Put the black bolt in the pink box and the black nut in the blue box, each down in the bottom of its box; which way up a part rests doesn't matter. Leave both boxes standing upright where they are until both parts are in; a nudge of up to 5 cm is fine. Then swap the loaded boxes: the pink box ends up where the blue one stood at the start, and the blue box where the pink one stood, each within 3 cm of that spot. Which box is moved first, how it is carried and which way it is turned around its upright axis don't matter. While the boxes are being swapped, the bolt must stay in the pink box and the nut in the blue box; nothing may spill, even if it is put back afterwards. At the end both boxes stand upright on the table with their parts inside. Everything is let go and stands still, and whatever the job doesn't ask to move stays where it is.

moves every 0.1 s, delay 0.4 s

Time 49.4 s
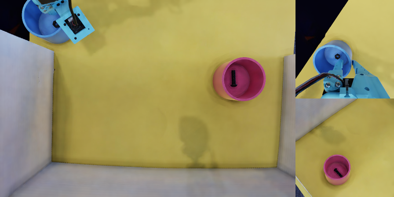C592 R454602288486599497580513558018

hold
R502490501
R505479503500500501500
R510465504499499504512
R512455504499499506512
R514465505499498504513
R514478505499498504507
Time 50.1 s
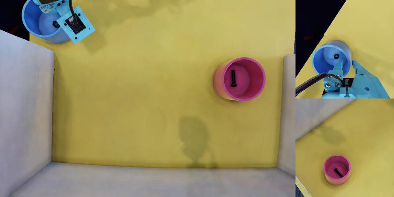C592 R455599288488599498581511558018

R510490503
R505498501
R503500501
R503500501
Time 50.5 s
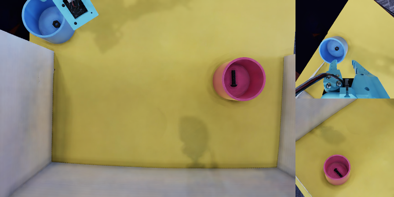C592 R460584290479598496580520557034

R503500501
hold
hold
hold
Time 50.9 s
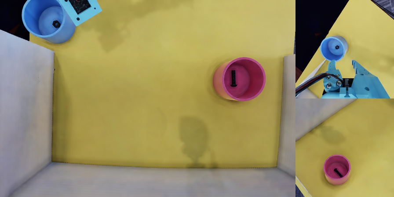C592 R460584290479598496580520557035

hold
hold
hold
hold
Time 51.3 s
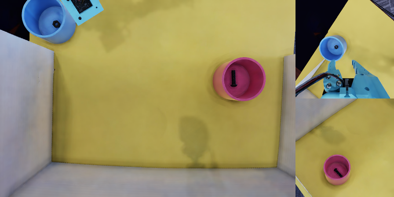C592 R461584290479598496579519558035

hold
hold
hold
hold
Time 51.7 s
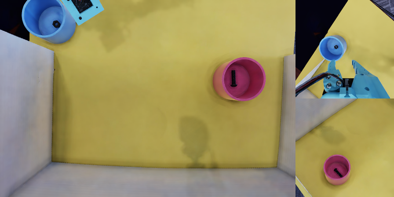C592 R461584290479598496579519558035

hold
hold
hold
hold
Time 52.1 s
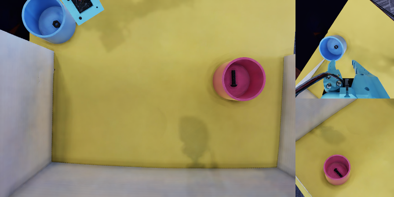C592 R461584290480598496579519558035

done
